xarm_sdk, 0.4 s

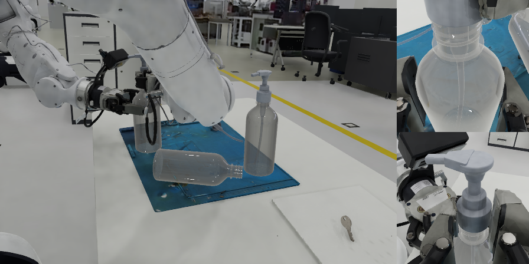R 364 75 190, -24 97 0, 97 24 1, 29. L 367 77 114, 83 -56 -10, -56 -83 2, 68. Camera 234 -711 355, 29 89 -36, 95 -31 0
right.set_servo_cartesian([363.8, 75.4, 189.6, 112.6, -89.5, 171.4])
right.set_gripper_position(200)
left.set_servo_cartesian([366.8, 77.4, 114.1, 168.5, -84.3, -22.4])
left.set_gripper_position(476)

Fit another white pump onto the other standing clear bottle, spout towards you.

right.set_servo_cartesian([363.1, 75.8, 186.4, 124.9, -89.5, 159.1])
right.set_gripper_position(0)
left.set_servo_cartesian([366.8, 77.2, 114.0, 169.6, -84.2, -23.5])
left.set_gripper_position(196)
